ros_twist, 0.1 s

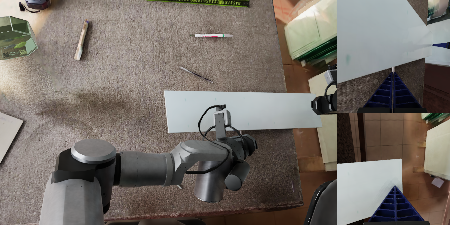R 390 -482 1, 20 -13 -97, 5 -99 15, 0. L 281 -192 19, 41 -57 -71, 6 -76 65, 5. Camera 141 185 841, 25 -18 -95, -2 -98 18

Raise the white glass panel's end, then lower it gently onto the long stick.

right_twist: {linear: {x: 0.000, y: 0.000, z: 0.000}, angular: {x: 0.00, y: 0.00, z: 0.00}}
right_gripper: {position: 0.000}
left_twist: {linear: {x: 0.006, y: -0.033, z: 0.010}, angular: {x: -0.12, y: -0.03, z: 0.05}}
left_gripper: {position: 0.000}
